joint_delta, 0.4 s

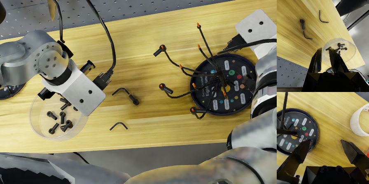R joints -44 -19 17 55 -3 24 28, 332 -162 16, 43 24 -87, 59 -80 7, 82. L joints -60 52 -81 15 18 5 -58, 252 170 59, 0 6 -100, -81 58 4, 18. Camera -15 -215 697, 37 37 -85, 15 -93 -33

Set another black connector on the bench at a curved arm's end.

R502500501496499513498500 L530595502468503500535499
